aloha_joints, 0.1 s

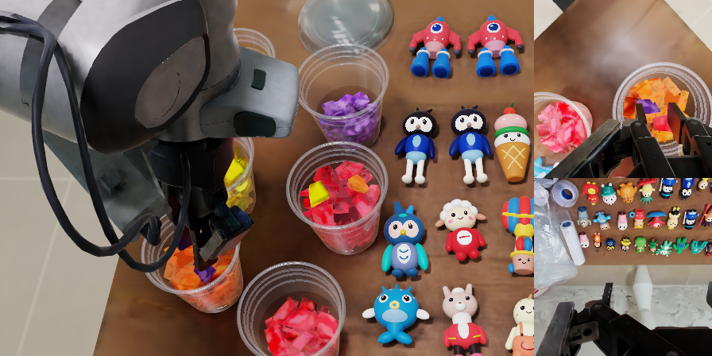R joints -2 -64 -8 -160 -5 126 -6, 346 -365 401, 48 -2 -88, 0 100 -2, 88. L joints -7 -3 -6 -153 8 134 21, 337 243 92, -23 18 -96, 66 75 -2, 27. Camera 9 -16 754, 50 25 -83, 14 -97 -21
[-0.129, -0.059, -0.112, -2.667, 0.141, 2.336, 0.372, 0.31, -0.043, -1.116, -0.137, -2.788, -0.089, 2.191, -0.111, 1.00]

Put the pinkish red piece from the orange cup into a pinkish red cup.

[-0.124, -0.016, -0.112, -2.640, 0.191, 2.358, 0.338, 0.32, -0.043, -1.116, -0.137, -2.788, -0.089, 2.191, -0.111, 1.00]
